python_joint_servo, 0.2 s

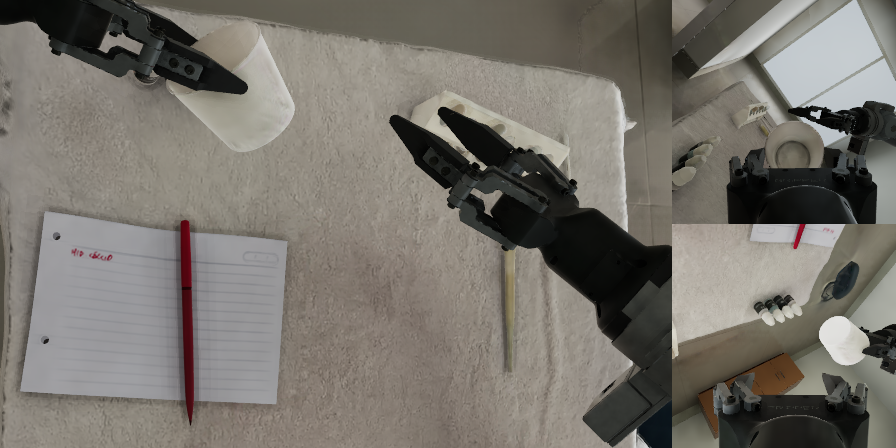R joints 16 0 -79 114 -74 14 16, 467 -245 178, 60 66 -45, -37 73 58, 81. L joints -11 -52 80 -78 -117 24 44, 474 -98 177, -8 -97 -22, -54 -14 83, 69. Camera 281 24 700, 18 -37 -91, 9 -92 39
right.servo_j([0.286, 0.001, -1.371, 1.982, -1.289, 0.245, 0.278])
right.gripper.move(0.081)
left.servo_j([-0.198, -0.903, 1.401, -1.365, -2.037, 0.424, 0.769])
left.gripper.move(0.069)

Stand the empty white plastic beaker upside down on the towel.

right.servo_j([0.232, 0.012, -1.424, 1.947, -1.313, 0.076, 0.448])
right.gripper.move(0.082)
left.servo_j([-0.142, -0.933, 1.380, -1.300, -2.141, 0.468, 0.821])
left.gripper.move(0.058)
